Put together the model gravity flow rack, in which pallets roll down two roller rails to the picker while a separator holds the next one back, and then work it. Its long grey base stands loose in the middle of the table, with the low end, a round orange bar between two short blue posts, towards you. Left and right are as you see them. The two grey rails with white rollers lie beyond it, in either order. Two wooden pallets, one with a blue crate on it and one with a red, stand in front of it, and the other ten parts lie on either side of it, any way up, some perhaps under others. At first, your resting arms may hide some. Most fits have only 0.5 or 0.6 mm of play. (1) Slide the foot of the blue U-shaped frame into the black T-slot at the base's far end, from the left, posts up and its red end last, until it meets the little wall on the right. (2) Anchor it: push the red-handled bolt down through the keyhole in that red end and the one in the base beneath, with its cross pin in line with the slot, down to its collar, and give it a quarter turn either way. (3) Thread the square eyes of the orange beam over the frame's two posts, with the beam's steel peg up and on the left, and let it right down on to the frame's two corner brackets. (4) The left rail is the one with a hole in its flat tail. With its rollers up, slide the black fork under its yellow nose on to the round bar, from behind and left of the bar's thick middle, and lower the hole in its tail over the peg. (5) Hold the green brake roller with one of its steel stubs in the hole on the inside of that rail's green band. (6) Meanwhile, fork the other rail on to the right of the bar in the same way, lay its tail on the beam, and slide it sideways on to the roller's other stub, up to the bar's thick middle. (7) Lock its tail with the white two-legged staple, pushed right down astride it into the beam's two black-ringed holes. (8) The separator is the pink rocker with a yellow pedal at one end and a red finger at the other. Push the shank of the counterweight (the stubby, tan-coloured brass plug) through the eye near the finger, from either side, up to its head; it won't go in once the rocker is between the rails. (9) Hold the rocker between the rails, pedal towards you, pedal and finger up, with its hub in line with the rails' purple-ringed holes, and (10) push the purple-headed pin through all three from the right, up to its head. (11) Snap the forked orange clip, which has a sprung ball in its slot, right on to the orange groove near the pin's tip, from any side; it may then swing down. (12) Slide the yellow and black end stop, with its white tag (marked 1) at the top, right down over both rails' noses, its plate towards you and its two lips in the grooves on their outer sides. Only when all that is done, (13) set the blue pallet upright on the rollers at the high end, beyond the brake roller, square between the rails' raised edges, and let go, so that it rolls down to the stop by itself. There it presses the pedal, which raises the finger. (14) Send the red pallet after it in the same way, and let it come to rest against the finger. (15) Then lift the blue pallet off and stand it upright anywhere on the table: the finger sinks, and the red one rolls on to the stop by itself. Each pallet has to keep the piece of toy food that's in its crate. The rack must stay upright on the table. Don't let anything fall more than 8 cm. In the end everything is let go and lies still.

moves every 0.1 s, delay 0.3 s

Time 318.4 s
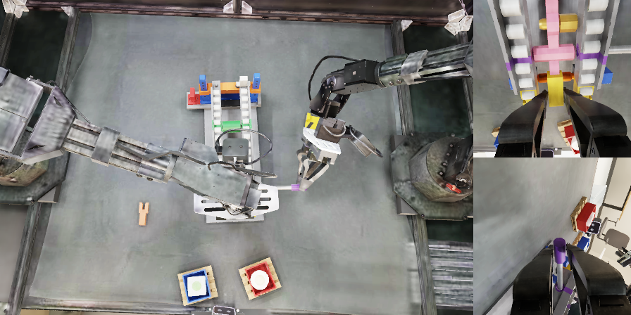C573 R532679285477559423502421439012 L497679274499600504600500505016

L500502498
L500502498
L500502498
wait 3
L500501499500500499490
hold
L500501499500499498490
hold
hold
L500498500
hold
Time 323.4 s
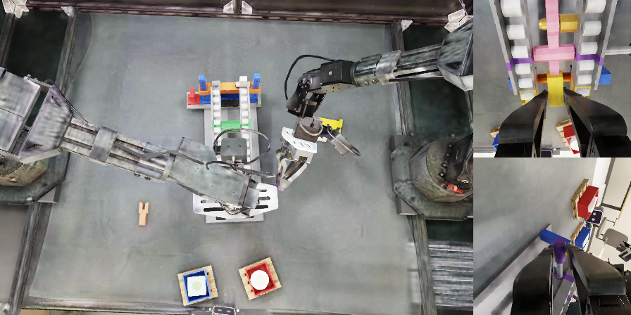C573 R521679285478558422502420440012 L497679274501600504600499506016

R494500499
R497500499
hold
hold
hold
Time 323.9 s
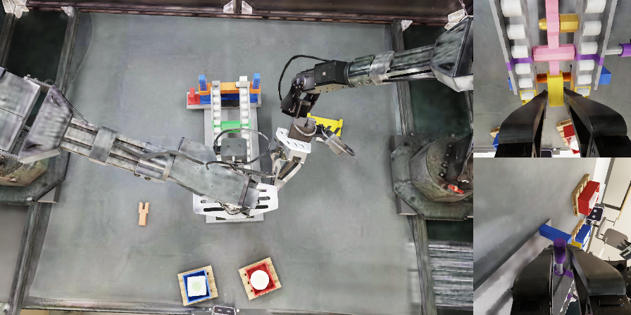C573 R518679285478558422503420440012 L497679274501600504600499506016

R495500499
R491500499
R488500499
R487499499
R492500500
R494500499
R493500500
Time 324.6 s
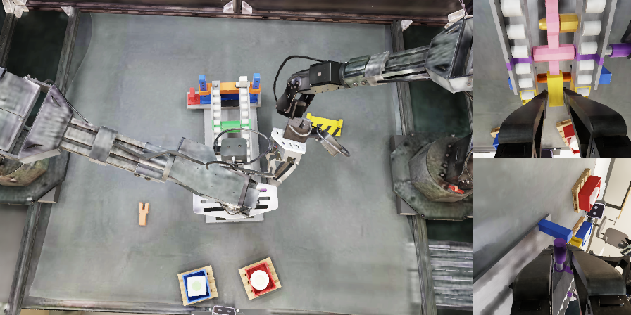C573 R515679285478558422502420440012 L497679274501600504600499506016

R494500500
R494500500
R492500500
R494500500
R496500500
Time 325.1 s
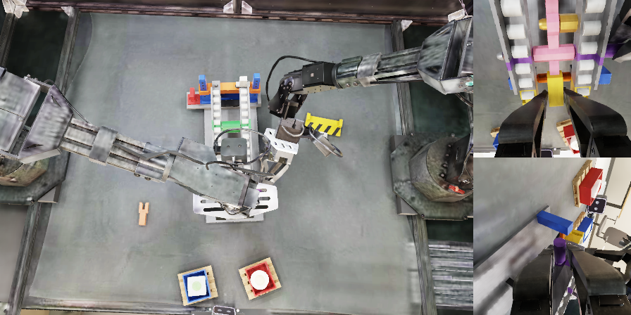C573 R512679285478558422502420440012 L497679274501600504600499506016

R495499500
R496499500
R496500500
R496500500
R496500500
R496500500
R496500500
R496500500
R496500500
R496500500
R496500500
R496500500
R497500500 L500500500500500500514
R499500500500500500490 L500500500500500500509
L500500500500500500506
hold
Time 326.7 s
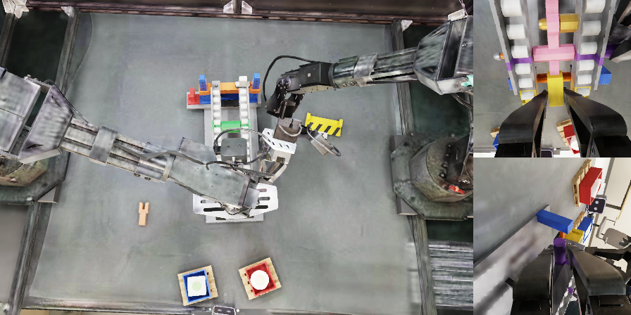C573 R511679285479558421502420440012 L497679274501600504600499506016

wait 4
L500492500
L500486500
L500480499
L501477499
L502476499
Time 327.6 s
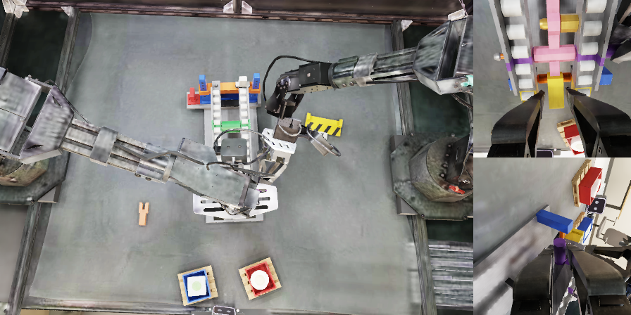C573 R511679285479558421502420440012 L497679274500600504600500506023

L503480499
L504482499
L504482498
L504481498499501497500
L503480498499501497500
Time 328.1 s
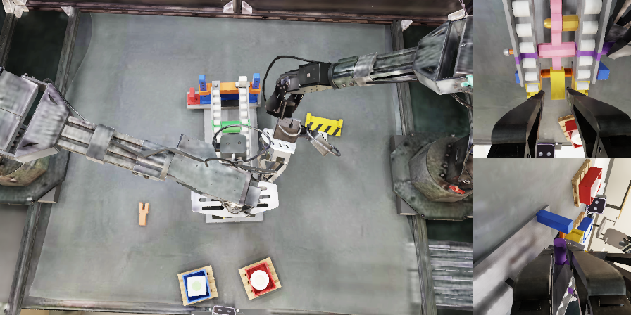C573 R511679285479558421502420440012 L496675274498600505600502506023

L503480498
L504482498500501497500
L503485498
L503488498
L503488498499501497500
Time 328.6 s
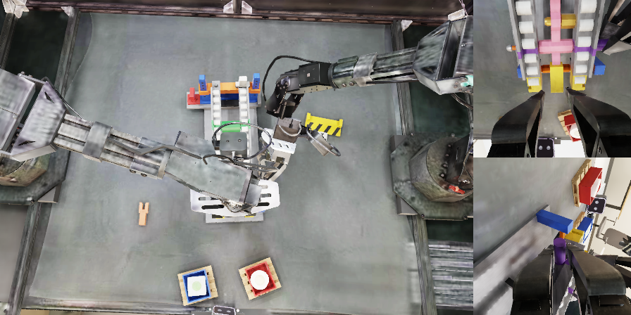C573 R511679285479558421502420440012 L496671274498600504600502507023

L503489499500501497500
L503489499
L503492499
L502495499
L501498500
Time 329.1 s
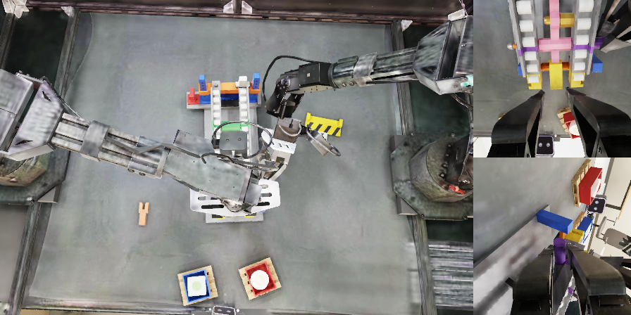C573 R511679285479558421502420440012 L496669273499600504600501506023

hold
hold
hold
L491501498505501500511
L481502496510501501511
L468505492516501502507
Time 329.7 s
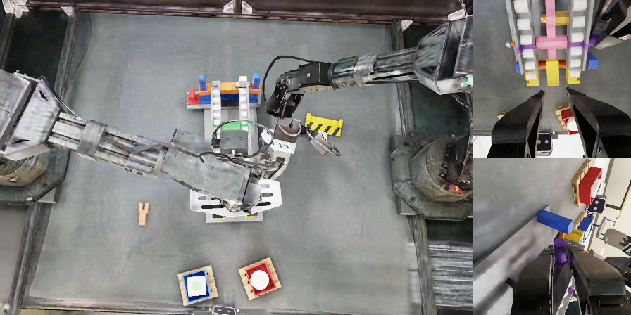C573 R511679285479558421502420440012 L497668273500600504600499506023

L460507490520501502500
L471507495514501502500
L471510497515501502500
L467513500518499502500
L473511499515500503500
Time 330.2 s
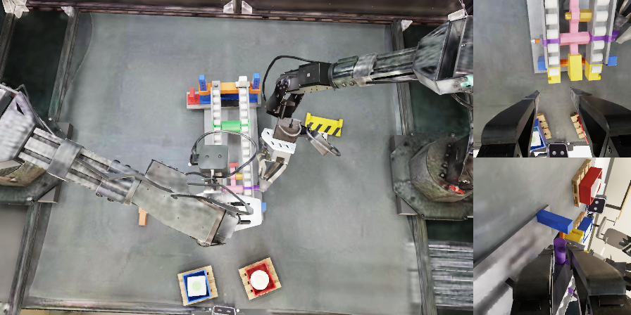C573 R511679285479558421502420440012 L488667270502598522600498503034

L471514496515501503500
L467518499518500502500
L472517500515500502500
L470519497516501503500
L467523499519500503500
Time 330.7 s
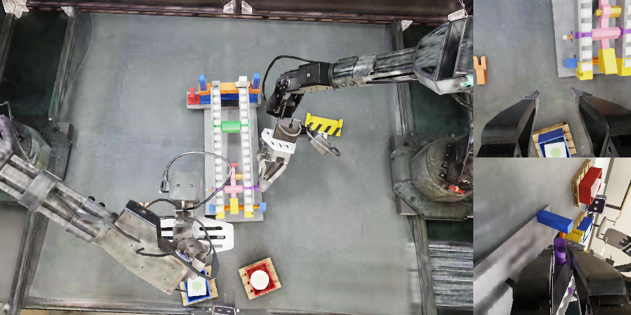C573 R511679285479558421502420440012 L476670267502590543600497502034

L471523501517500504500
L468523498517501504500
L466525501519500504500
L470523502517500504500
L472521501516500504500
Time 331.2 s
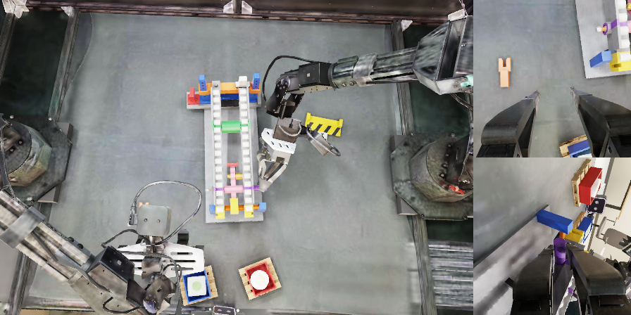C573 R511679285479558421502420440012 L465675264503579561600496500034

L475519503516499503500
L476518504515500503500
L478516504513500503500
L484513506509500503500
L487512507508499503500
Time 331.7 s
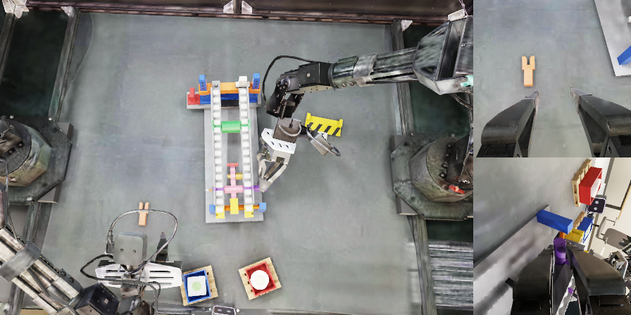C573 R511679285479558421502420440012 L454681261502565576600497499034

L488512507508499503500
L487512506508499502500
L488511505508499502500
L488511506508499502500
L488511506508499503500
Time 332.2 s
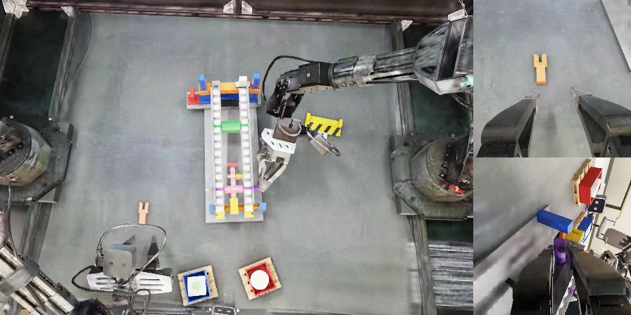C573 R511679285479558421502420440012 L450684260503559581600498498034

L490510506507499502500
L492508506505499502500
L494507507504499502500
L495506507504499502500
L495506507504499502500
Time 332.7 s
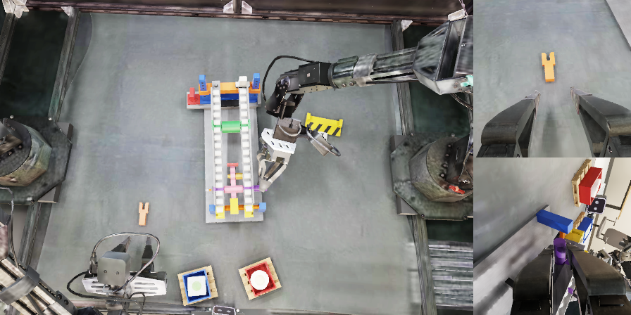C573 R511679285479558421502420440012 L447686260503554584600499498034

L495506507504499502500
L496507507503499502500
L496505506
L498503504
L499502503
L499501502
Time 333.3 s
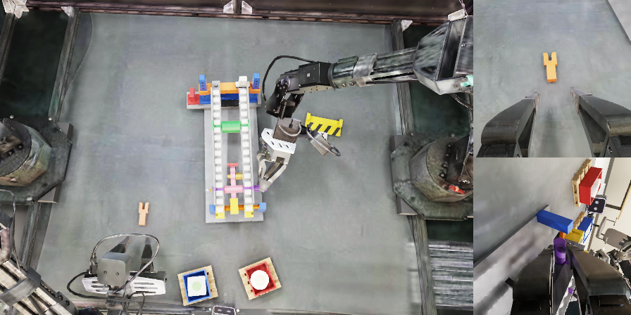C573 R511679285479558421502420440012 L446687261502552585600500498034

hold
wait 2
L500504508501499499500
L500508515502498499500
L501507516
L501507514
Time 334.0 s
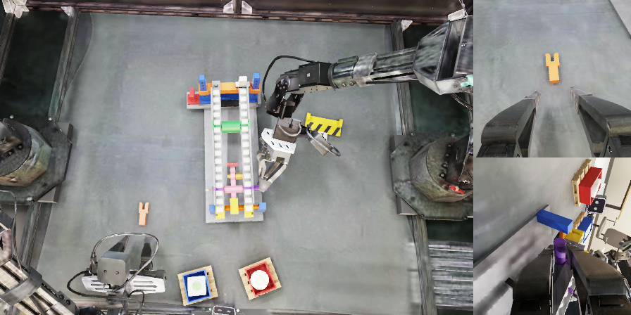C573 R511679285479558421502420440012 L445687262501551586600500498034

L501506512
L501505511
L502503507
L502502507
L501502507
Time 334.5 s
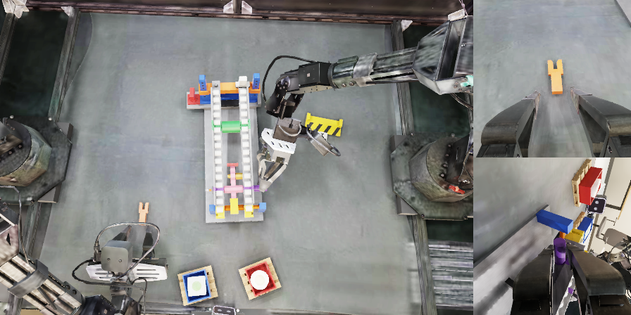C573 R511679285479558421502420440012 L445691267500550587600500500034

L502503508
L502503508
L502501506
L502499503
L501498501
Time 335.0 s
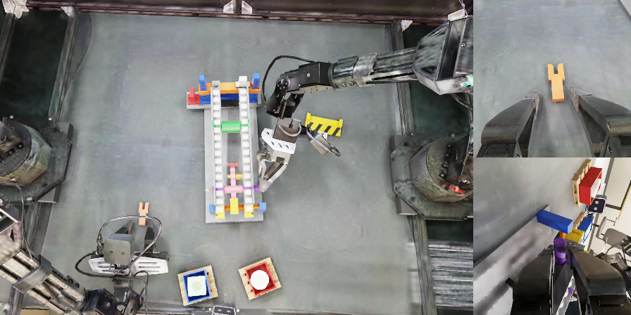C573 R511679285479558421502420440012 L445692270500550587600500500034

L501498500
L502498500
L502498500
L502498500
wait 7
L500500500501499500465
L500500500501499500465
L499501500501500500479
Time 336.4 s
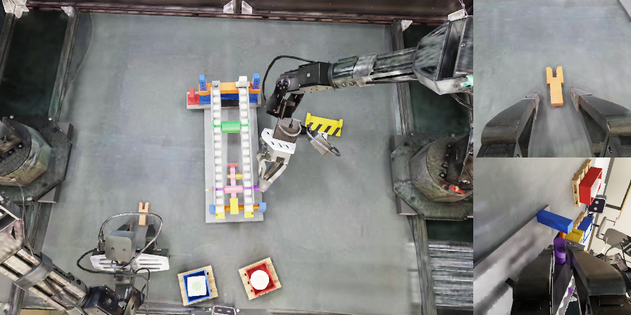C573 R511679285479558421502420440012 L446693271501550587600500500034

L500501500500500500489
L499501500500500500489
L500501500500500500489
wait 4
L500492500
L500483500
L500475500
L500472500
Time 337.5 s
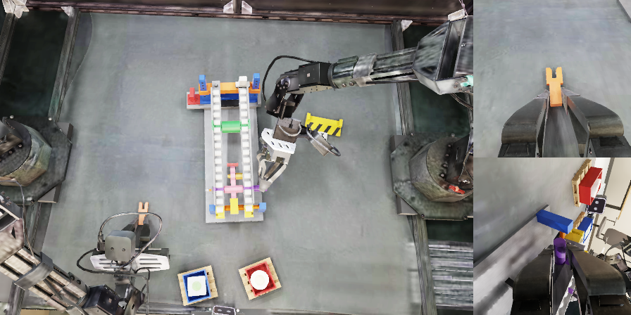C573 R511679285479558421502420440012 L446692271500549587600499500012

L500480500
L500489500
L500495500
L500496500
L500496500
